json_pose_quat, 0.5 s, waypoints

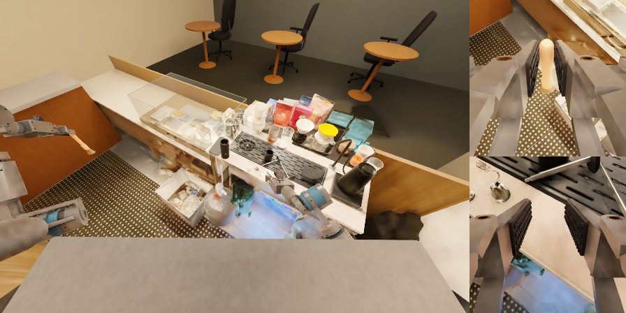R 525 -198 41, 76 4 -65, 5 -100 -1, 34. L 579 751 282, 66 24 -71, 34 -94 1, 15. Base. Camera 55 1 781, 62 0 -78, 1 -100 0
{"right": {"position": [0.525, -0.198, 0.041], "rotation": [0.013, -0.907, -0.020, -0.420], "gripper": 0.034}, "left": {"position": [0.579, 0.751, 0.282], "rotation": [0.063, -0.911, -0.161, -0.375], "gripper": 0.015}, "base": [0.000, 0.000, 0.000]}

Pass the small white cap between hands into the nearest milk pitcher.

{"right": {"position": [0.509, -0.160, 0.048], "rotation": [0.037, -0.904, -0.075, -0.419], "gripper": 0.035}, "left": {"position": [0.580, 0.751, 0.282], "rotation": [0.063, -0.911, -0.162, -0.374], "gripper": 0.000}}
